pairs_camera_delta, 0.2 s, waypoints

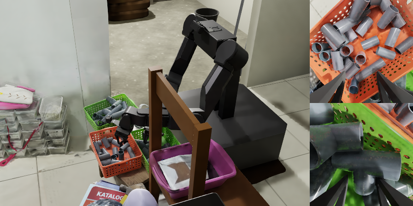R -34 231 1852, -34 93 10, -87 -36 33, 46. L -169 184 1743, -27 77 58, 28 -52 81, 53. Camera 1279, 0 -83 -56

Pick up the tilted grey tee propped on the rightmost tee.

R: position x=-6 y=+2 z=+2 rotation rx=+0.6 ry=-0.6 rz=+1.0 grip=-1 | L: position x=+1 y=+29 z=+14 rotation rx=-0.9 ry=+6.4 rz=-4.1 grip=+3
